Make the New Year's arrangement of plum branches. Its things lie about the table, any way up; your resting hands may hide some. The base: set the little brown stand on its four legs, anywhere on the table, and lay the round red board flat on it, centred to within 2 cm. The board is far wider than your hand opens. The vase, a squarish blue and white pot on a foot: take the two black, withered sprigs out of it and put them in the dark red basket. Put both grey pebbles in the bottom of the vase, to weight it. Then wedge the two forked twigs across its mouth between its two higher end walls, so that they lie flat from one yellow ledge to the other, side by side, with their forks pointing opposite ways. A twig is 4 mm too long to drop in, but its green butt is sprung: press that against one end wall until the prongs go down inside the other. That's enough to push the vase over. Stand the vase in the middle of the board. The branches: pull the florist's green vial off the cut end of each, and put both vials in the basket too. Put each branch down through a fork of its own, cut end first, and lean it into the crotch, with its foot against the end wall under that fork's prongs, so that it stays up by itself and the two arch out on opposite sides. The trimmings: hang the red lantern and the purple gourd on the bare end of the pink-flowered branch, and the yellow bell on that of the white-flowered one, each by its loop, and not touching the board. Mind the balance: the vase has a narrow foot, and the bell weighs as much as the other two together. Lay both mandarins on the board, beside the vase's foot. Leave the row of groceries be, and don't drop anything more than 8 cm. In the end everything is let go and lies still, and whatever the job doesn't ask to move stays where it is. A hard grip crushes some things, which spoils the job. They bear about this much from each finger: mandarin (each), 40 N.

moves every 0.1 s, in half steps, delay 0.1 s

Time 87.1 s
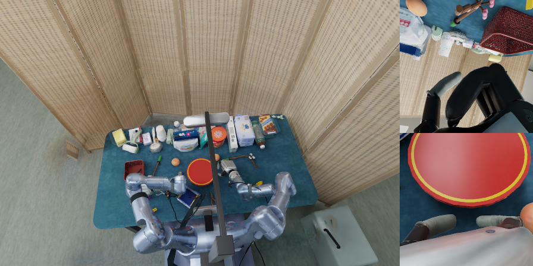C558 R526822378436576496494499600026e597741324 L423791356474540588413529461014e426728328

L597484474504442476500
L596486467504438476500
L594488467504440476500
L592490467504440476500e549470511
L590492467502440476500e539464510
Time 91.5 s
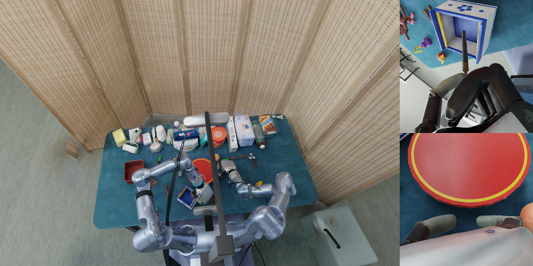C558 R526822378436576496494499600026e597741324 L488794328437576483571547447003e430727330

L498492502
hold
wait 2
L488486503502496498500
L479476508504492496500
L454454521511482491500
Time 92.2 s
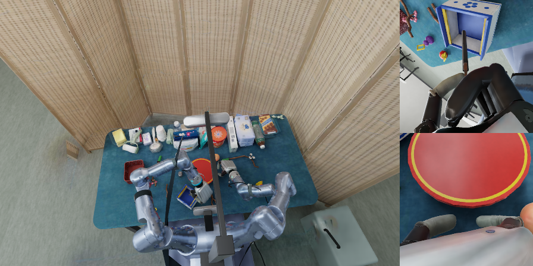C558 R526822378436576496494499600026e597741324 L486791329438576482573547450003e424724328

L435436530516476485500
L415434542520472486500
L409440545521468486500
L403454549525466486500
L403466549525468486500
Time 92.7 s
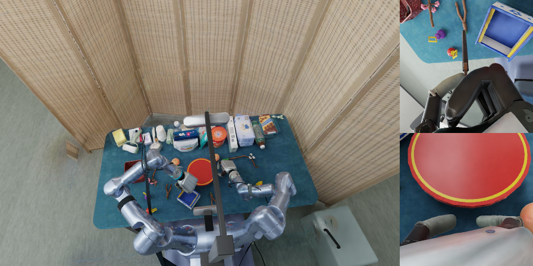C558 R526822378436576496494499600026e597741324 L466776338454587483588543478003e403720311

L398482550527466487500
L396492554527462487500
L390504553530458485500
L390512553530458483500
L392522551530456483500
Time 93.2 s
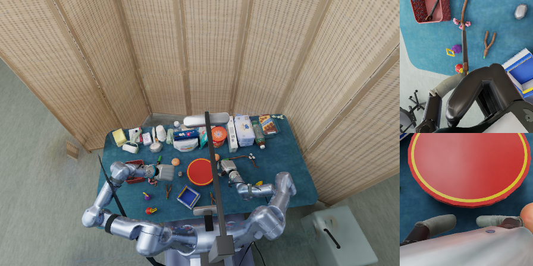C558 R526822378436576496494499600026e597741324 L439775352469595495593531517003e391727285

L394526552530454483500
L397534548528454483500
L401538548528454485500
L403548547527454489500
L407552545525456490500
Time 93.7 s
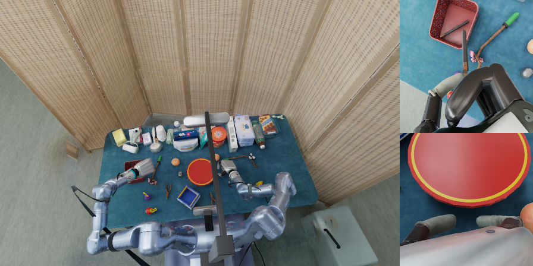C558 R526822378436576496494499600026e597741324 L412784366478597512581511558003e396744266

L418560540522460496500
L424566537522464500500
L449570525514476499500
L468572515506484499500
L487568507502492498500
